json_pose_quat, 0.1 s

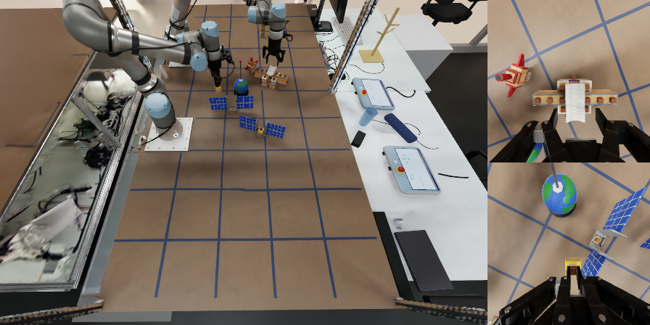R 276 -130 164, 0 0 -100, 47 -88 0, 13. L 615 68 151, 1 1 -100, 92 -38 1, 68. Camera 434 -1131 991, -1 49 -87, 100 -1 -1
{"right": {"position": [0.276, -0.130, 0.164], "rotation": [0.000, 0.971, 0.240, -0.002], "gripper": 0.013}, "left": {"position": [0.615, 0.068, 0.151], "rotation": [0.000, 0.831, 0.557, 0.006], "gripper": 0.068}}

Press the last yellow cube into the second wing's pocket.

{"right": {"position": [0.356, -0.163, 0.199], "rotation": [0.000, 1.000, 0.025, -0.002], "gripper": 0.000}}
